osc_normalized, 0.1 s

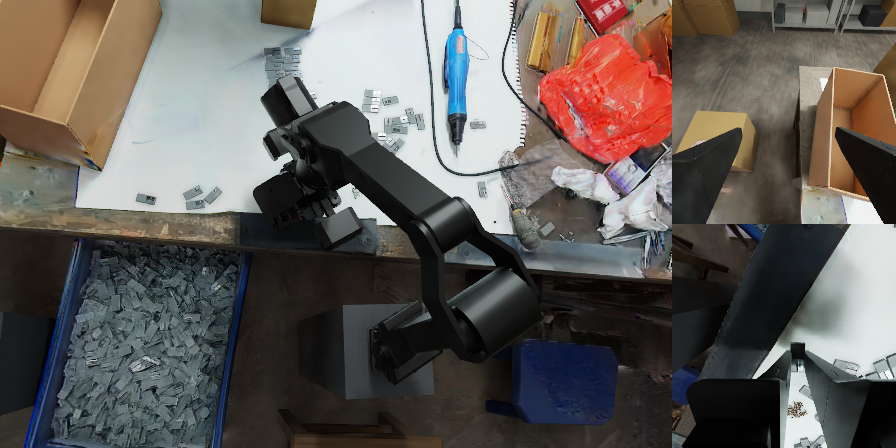R 229 -182 37, -2 -1 -100, 88 48 -2, 9. L 350 307 291, 77 0 -64, -1 -100 -1, 85. Camera 16 -80 803, 22 -18 -96, -3 -98 18

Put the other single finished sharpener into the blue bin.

[-0.094, 0.162, 0.001, -0.005, -0.004, -0.024, 0.95, 0.000, 0.000, 0.000, 0.000, 0.000, 0.000, -0.99]
